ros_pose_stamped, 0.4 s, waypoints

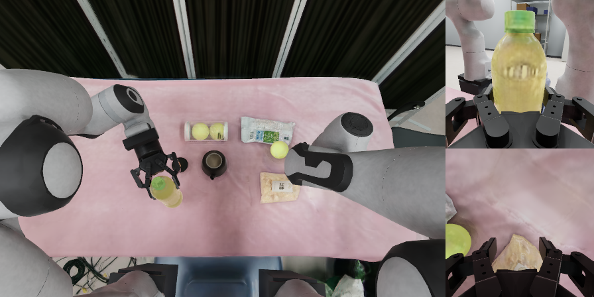R 418 -294 78, 1 0 -100, -78 -63 -1, 57. L 296 158 189, -87 -47 -14, -47 88 0, 60. Camera 152 -12 873, 38 2 -93, 5 -100 0
right_pose: {position: {x: 0.4177, y: -0.2937, z: 0.0777}, orientation: {x: -0.902, y: 0.432, z: -0.003, w: 0.002}}
right_gripper: {position: 0.0569}
left_pose: {position: {x: 0.2958, y: 0.1577, z: 0.1889}, orientation: {x: 0.185, y: -0.731, z: 0.160, w: 0.637}}
left_gripper: {position: 0.0601}

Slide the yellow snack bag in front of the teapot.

right_pose: {position: {x: 0.4155, y: -0.2903, z: 0.0387}, orientation: {x: -0.903, y: 0.430, z: 0.000, w: -0.001}}
right_gripper: {position: 0.0570}
left_pose: {position: {x: 0.2958, y: 0.1576, z: 0.1889}, orientation: {x: 0.185, y: -0.731, z: 0.160, w: 0.637}}
left_gripper: {position: 0.0206}
